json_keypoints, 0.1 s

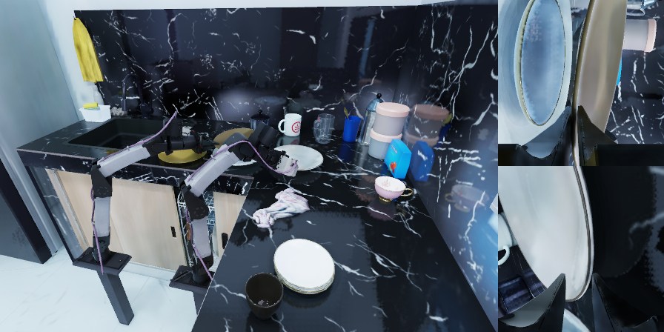R 276 -488 53, 62 -54 -57, -52 26 -81, 19. L 337 -205 80, 74 -65 -18, 9 -17 98, 4. Camera -626 -579 549, 85 20 -49, 23 -97 0
{"right": {"points": [201.7, -423.3, 121.1, 286.2, -493.0, 68.4, 266.1, -483.0, 37.1]}, "left": {"points": [248.7, -126.4, 101.3, 338.1, -206.8, 91.8, 336.0, -202.8, 68.4]}}

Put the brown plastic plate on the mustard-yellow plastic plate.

{"right": {"points": [191.0, -392.6, 142.7, 278.7, -458.3, 90.2, 258.4, -449.1, 59.0]}, "left": {"points": [240.4, -59.5, 102.8, 335.1, -132.2, 87.3, 332.6, -128.5, 67.8]}}
